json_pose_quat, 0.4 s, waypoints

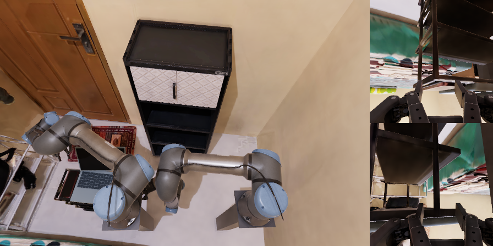R 148 340 508, -24 87 -42, -96 -27 1, 51. L 371 812 547, -79 -24 -57, 30 -96 0, 51. Camera -137 40 1870, 51 -3 -86, -2 -100 2
{"right": {"position": [0.148, 0.340, 0.508], "rotation": [0.323, -0.671, 0.512, 0.429], "gripper": 0.051}, "left": {"position": [0.371, 0.812, 0.547], "rotation": [0.070, 0.875, 0.133, -0.461], "gripper": 0.051}}

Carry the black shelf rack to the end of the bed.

{"right": {"position": [0.151, 0.338, 0.521], "rotation": [0.324, -0.671, 0.511, 0.429]}, "left": {"position": [0.376, 0.814, 0.560], "rotation": [0.068, 0.876, 0.133, -0.459]}}
